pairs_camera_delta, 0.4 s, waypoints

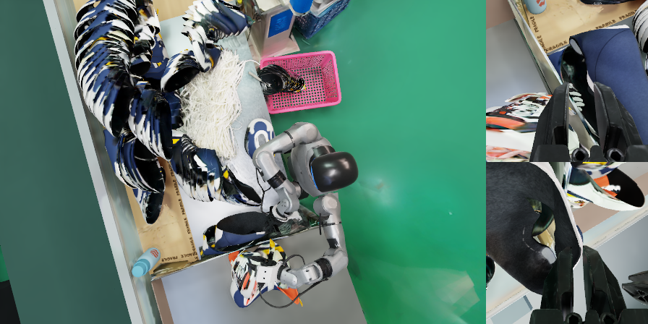R 86 260 1100, -44 69 58, 37 72 -58, 8. L 25 351 1031, -83 -13 55, 18 -98 3, 20. Camera 1322, 0 -4 -100

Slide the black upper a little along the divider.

R: position x=-15 y=-14 z=-59 rotation rx=+1.1 ry=+1.2 rz=+0.6 grip=-8 | L: position x=+0 y=+0 z=+0 rotation rx=+0.0 ry=+0.0 rz=-0.1 grip=-1
